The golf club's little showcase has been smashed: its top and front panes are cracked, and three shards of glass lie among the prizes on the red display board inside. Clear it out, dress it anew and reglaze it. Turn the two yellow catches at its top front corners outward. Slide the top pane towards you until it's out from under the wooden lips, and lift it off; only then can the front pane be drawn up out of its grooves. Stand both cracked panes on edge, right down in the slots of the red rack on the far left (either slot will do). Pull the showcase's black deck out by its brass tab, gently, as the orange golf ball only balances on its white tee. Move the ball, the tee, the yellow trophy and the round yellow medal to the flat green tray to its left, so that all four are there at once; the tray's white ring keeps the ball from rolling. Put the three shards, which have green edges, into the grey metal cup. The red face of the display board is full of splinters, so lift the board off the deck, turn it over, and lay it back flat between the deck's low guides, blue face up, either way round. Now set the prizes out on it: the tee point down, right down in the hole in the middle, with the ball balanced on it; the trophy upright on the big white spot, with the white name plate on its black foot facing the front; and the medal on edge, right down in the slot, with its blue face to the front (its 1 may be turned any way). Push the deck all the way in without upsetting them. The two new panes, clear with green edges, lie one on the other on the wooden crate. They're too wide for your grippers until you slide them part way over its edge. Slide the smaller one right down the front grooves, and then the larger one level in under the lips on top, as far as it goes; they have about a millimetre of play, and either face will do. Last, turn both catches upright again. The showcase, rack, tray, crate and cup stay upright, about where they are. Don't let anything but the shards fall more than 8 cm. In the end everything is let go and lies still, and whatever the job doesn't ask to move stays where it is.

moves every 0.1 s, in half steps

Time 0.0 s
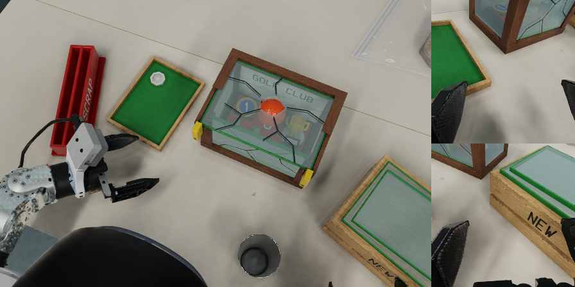C569 R551653260499543590599490506084e525633181 L475661307587532537545477414084e420642246

R479492495505502502500 L510482502508492498500
R460486492513504504500 L522466504517482498500
R441468526526508507500 L540436504529470496500
R434454564535512507500 L550418505537462497500
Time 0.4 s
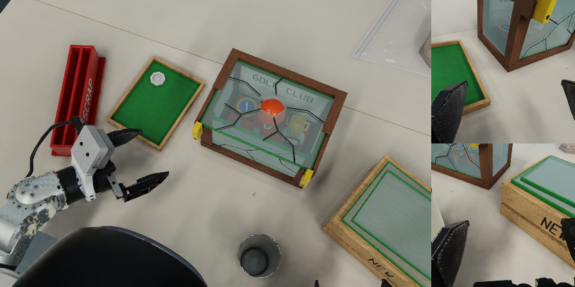C569 R545649262502533594600494500084e518635181 L479654308582525552556485418084e422644243

R433448596540512508500 L552416504538462496500
R438450605539512509500 L545426504534466496500
R458464596529508508500e512552570 L532448501524476499500
R474478584517504507500e523540569 L523464497515486499500
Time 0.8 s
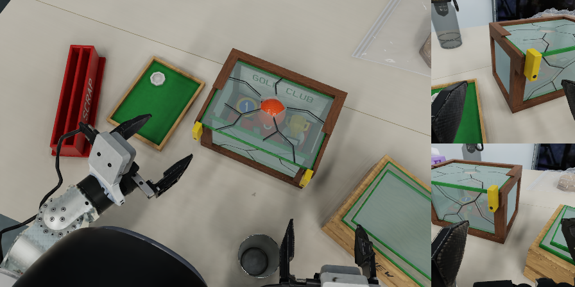C569 R537640279509511599600499491084e516644192 L486643310570512570571498429084e429648241

R489496557506502503500 L513484495507494501500
R494504537 L509494495e494498505
R497506515 L506498495e489496506
R495502507 L506496495
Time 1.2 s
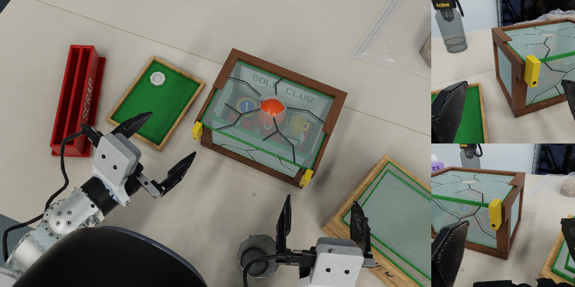C569 R537640285510510599599500490084e519647198 L487642310568511572573501431084e428648241

R495502503 L506496495
R495498503 L506498495
R495498503 L504498495
R495496503 L503498496
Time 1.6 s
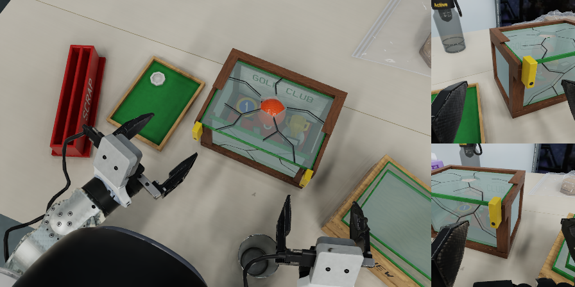C569 R537641286510511599599500490084e519647198 L487641309569511572572500431084e428648241

R495496503
R496496502
hold
hold
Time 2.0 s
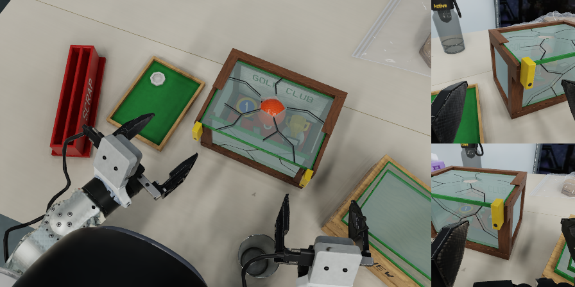C569 R536640286509510599600500490084e519647199 L487641309569511572572500431084e429648242

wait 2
R507500514 L506500515
R516500530 L514500531
R523504540 L518506543
R525510539 L515512546496498505500
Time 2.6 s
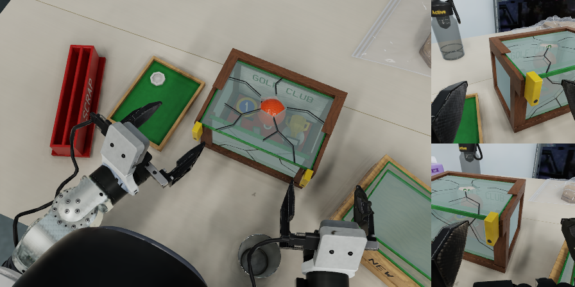C569 R539639291509509599600499491084e522649204 L491639314570508571571500430084e431649247

R528510519 L496512536496498505500
R531508499 L477510525
R523504492 L476506515
R520504492 L480504513
